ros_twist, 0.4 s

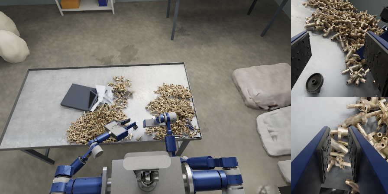R 430 -60 71, 28 14 -95, 8 -99 -12, 17. L 432 84 144, 56 -77 -30, -67 -63 38, 52. Camera -92 12 1286, 54 -3 -84, -6 -100 0

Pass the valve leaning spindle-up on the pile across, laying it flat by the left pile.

right_twist: {linear: {x: 0.012, y: 0.005, z: -0.038}, angular: {x: -0.01, y: 0.00, z: 0.00}}
right_gripper: {position: 0.014}
left_twist: {linear: {x: 0.000, y: 0.000, z: 0.000}, angular: {x: 0.00, y: 0.00, z: 0.00}}
left_gripper: {position: 0.051}
